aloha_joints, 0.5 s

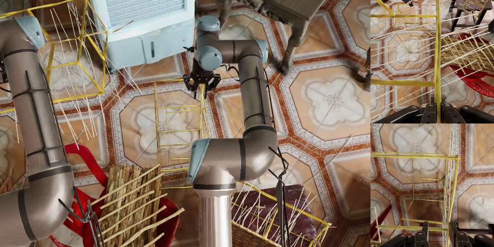R joints 87 -25 31 -79 -86 175, 799 -97 479, -29 8 -95, 2 -100 -9, 34. L joints 103 -56 34 -66 -104 -77, 657 434 853, 0 -25 -97, -100 -1 0, 7. Camera -104 19 1936, 47 -3 -88, -7 -100 0
[1.794, -0.973, 0.600, -1.147, -1.810, -1.342, 0.08, 1.519, -0.439, 0.548, -1.380, -1.499, 3.048, 0.39]

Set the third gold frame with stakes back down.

[1.794, -0.973, 0.600, -1.147, -1.810, -1.342, 0.00, 1.733, -0.687, 1.012, -1.873, -1.553, 3.308, 0.38]
